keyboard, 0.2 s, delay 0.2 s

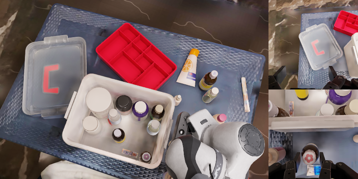R 159 872 82, -26 96 8, 31 1 95, 44. L -450 603 203, 16 86 48, 94 1 -34, 88. Camera 999, 0 95 30, 100 0 0

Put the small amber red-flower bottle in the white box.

-
